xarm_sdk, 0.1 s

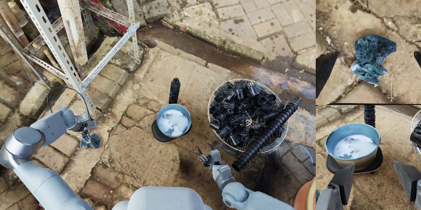R 375 -203 299, 80 31 -51, 37 -93 0, 54. L 454 403 147, 4 -21 -98, -94 -34 4, 95. Camera 68 22 1519, 39 1 -92, 4 -100 1
right.set_servo_cartesian([374.9, -203.0, 299.0, 179.8, -59.3, 21.7])
right.set_gripper_position(451)
left.set_servo_cartesian([454.5, 403.0, 146.6, 177.8, -12.3, -69.8])
left.set_gripper_position(799)

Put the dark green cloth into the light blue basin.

right.set_servo_cartesian([374.8, -203.1, 298.9, 179.8, -59.3, 21.7])
right.set_gripper_position(460)
left.set_servo_cartesian([446.3, 429.6, 139.4, 178.6, -11.4, -73.9])
left.set_gripper_position(839)
